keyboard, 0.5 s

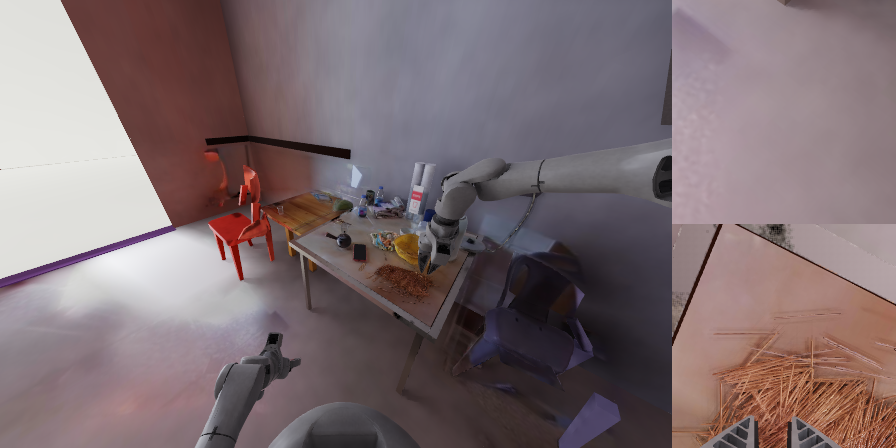R 326 496 523, 6 98 19, -95 0 32, 14. L -210 848 388, -1 87 50, 100 2 -1, 119. Base. Camera 660, 0 50 87, 100 0 0

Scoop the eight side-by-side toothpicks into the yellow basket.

B 25 3 1.1
